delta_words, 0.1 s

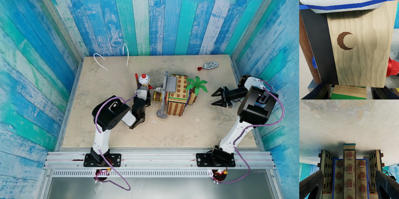R 361 862 482, -71 69 12, -16 0 -99, 57. L -52 865 556, 15 15 98, 99 -3 -14, 47. Camera 943, -2 87 49, 100 2 0

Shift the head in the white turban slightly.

R right 0 open 1 L down 6 near 4 tipnear 1 cw 1 tipleft 1 open 1
